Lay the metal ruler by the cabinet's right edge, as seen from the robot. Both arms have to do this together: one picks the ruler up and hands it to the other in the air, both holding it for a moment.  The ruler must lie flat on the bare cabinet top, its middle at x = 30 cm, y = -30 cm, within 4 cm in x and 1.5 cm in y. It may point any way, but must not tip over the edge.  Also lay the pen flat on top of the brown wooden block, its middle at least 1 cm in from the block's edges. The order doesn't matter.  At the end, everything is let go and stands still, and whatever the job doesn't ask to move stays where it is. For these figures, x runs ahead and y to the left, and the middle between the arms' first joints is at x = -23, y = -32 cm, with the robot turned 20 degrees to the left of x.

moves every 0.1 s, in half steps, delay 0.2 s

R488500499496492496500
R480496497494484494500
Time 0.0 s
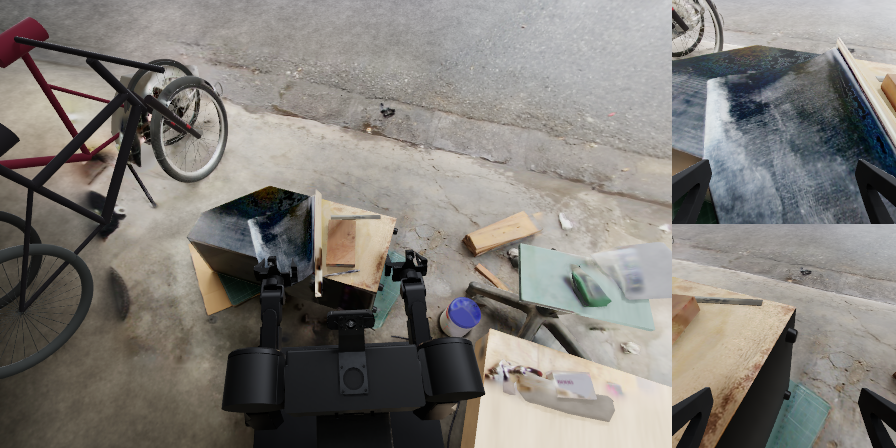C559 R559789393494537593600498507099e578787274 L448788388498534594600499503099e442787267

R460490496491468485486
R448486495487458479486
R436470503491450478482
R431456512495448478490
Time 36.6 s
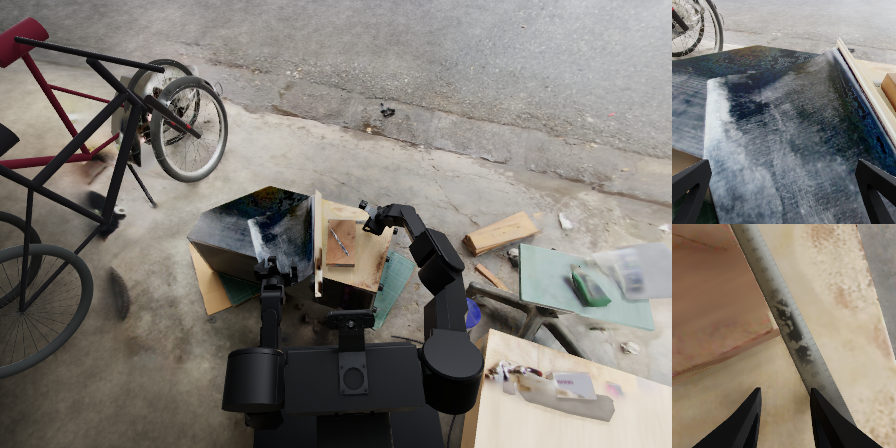C559 R529806431451585521545504589032e583735359 L448788388498534594600499503099e442787267

R526510497502502494500
R526510497504502494500
R528510495504502494500
R521512491
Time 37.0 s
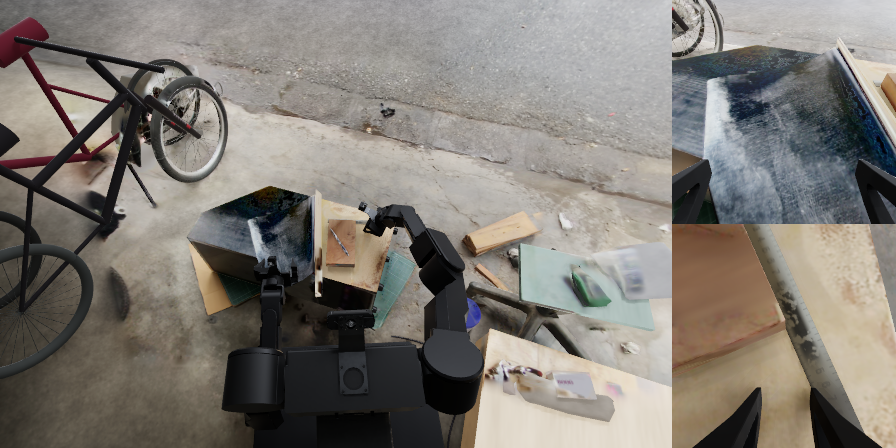C559 R531805432454585524545500589032e584735358 L448788388498534594600499503099e442787267

R511514487
R511518487
R513518487
R515520487
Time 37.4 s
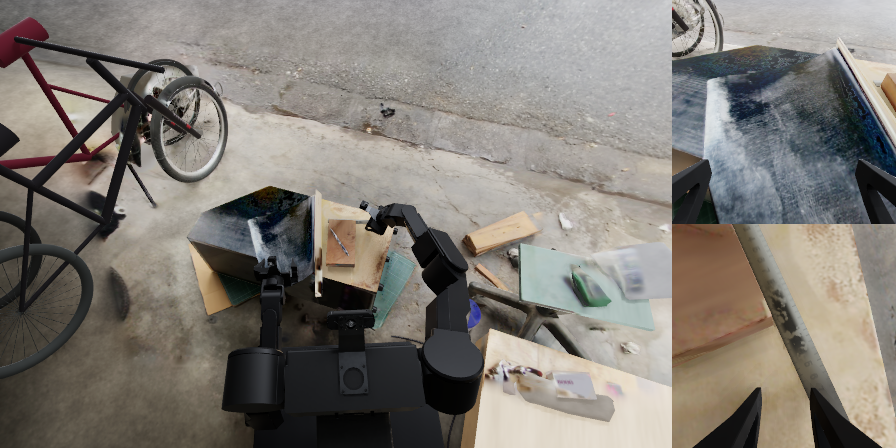C559 R531804432454585525545498590032e585735358 L448788388498534594600499503099e442787267

R509520486
R503520486
R499516488
R500510494
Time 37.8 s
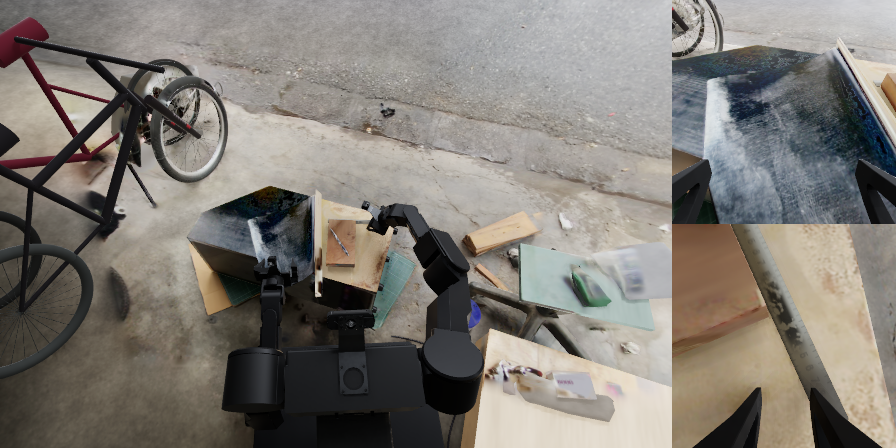C559 R533806432454586525545498589032e586735358 L448788388498534594600499503099e442787267

R500506496
R502506496
R500506496
R500506496
R500506496
R500506496
R500504496
R500504496
R500504496
R500504498
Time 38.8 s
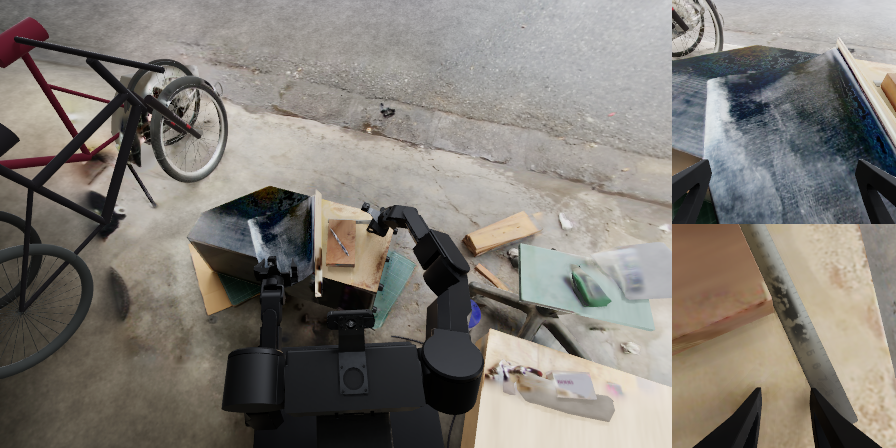C559 R533806431454585525545498589032e586736357 L448788388498534594600499503099e442787267

R500484498498500500493
R500464498498500500493
R504448506502504502489
R505430520506510504493
R506436534506522502489
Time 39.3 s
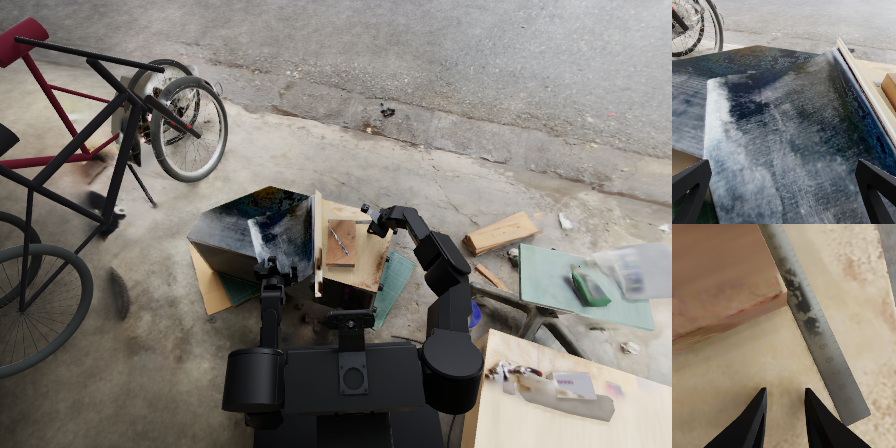C559 R534805428457588521546501589022e588737356 L448788388498534594600499503099e442787267

R508456540504534500493
R508474534502538502492
R508480532502538502500
R500478530504530502492
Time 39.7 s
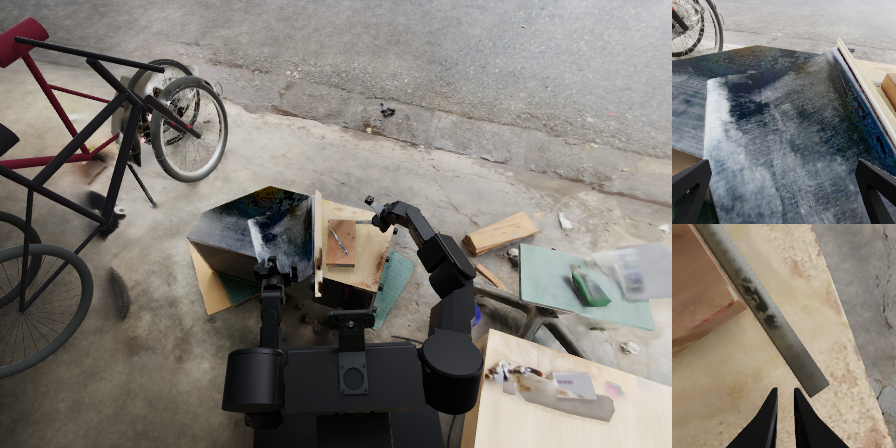C559 R538801434465589530566500575007e591739354 L448788388498534594600499503099e442787267

R494474530504522502500
R485486521504510504500
R479498517506502504500
R487508513
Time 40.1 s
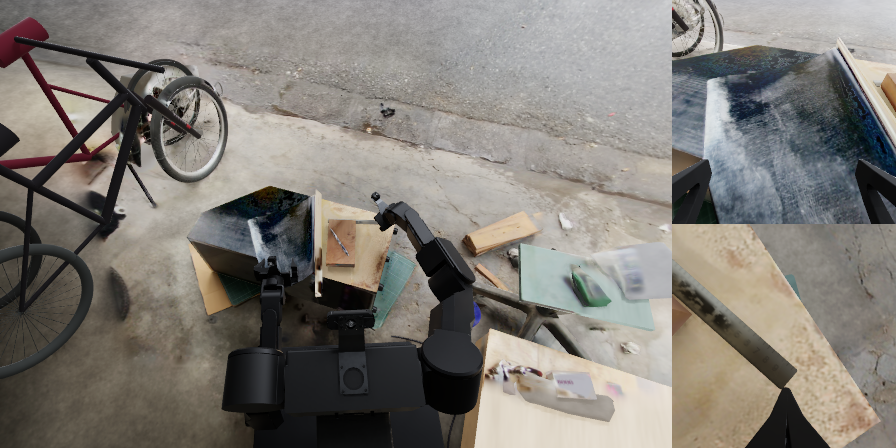C559 R541802437472589536578499563000e591741352 L448788388498534594600499503099e442787267

R493512510
R493504512
R491496514
R491498512
